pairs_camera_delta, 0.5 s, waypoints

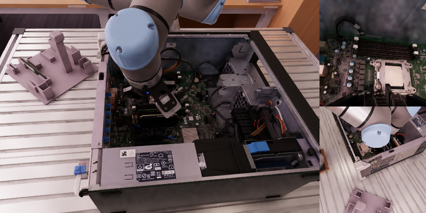R -22 -27 599, 6 26 96, 99 -15 -2, 24. Camera 483, 7 -61 -79

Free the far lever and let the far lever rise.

position x=-1 y=+3 z=+6 rotation rx=+0.3 ry=+0.1 rz=+0.0 grip=-1
